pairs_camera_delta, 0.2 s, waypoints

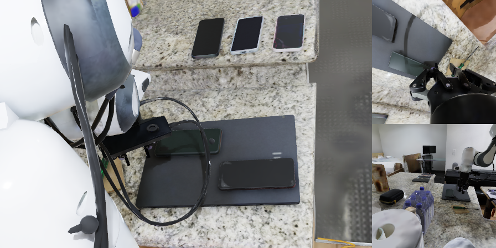R -111 73 969, 13 63 77, -92 36 -14, 43. Camera 789, -24 -68 -69

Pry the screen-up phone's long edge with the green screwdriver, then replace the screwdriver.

position x=-46 y=+4 z=+24 rotation rx=-0.4 ry=+9.6 rz=+6.8 grip=+1
